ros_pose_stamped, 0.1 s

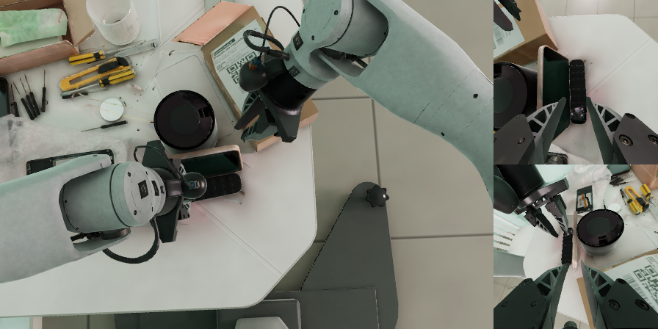R 366 21 116, -34 53 -78, 94 14 -31, 26. L 290 116 62, 17 -29 -94, -98 -12 -15, 40. Camera 152 25 993, 18 -1 -98, -5 -100 0
right_pose: {position: {x: 0.3662, y: 0.0213, z: 0.1161}, orientation: {x: -0.650, y: -0.683, z: -0.080, w: 0.324}}
right_gripper: {position: 0.0256}
left_pose: {position: {x: 0.2900, y: 0.1159, z: 0.0621}, orientation: {x: 0.729, y: -0.663, z: 0.164, w: 0.048}}
left_gripper: {position: 0.0396}

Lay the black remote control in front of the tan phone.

right_pose: {position: {x: 0.3661, y: 0.0214, z: 0.1163}, orientation: {x: -0.649, y: -0.683, z: -0.081, w: 0.325}}
right_gripper: {position: 0.0261}
left_pose: {position: {x: 0.2911, y: 0.1358, z: 0.0884}, orientation: {x: 0.730, y: -0.661, z: 0.167, w: 0.045}}
left_gripper: {position: 0.0385}
